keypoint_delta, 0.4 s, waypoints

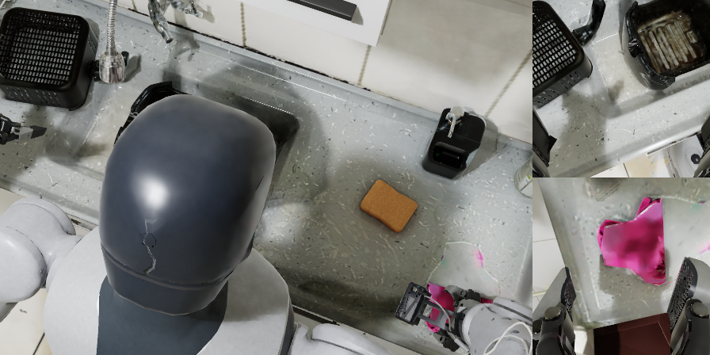R 341 1257 199, -10 96 28, 43 -21 88, 81. L -448 1095 553, 55 58 60, 72 2 -69, 121. Camera 1374, 0 94 35, 100 0 0

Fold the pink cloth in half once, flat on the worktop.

R507490501496502491502498508
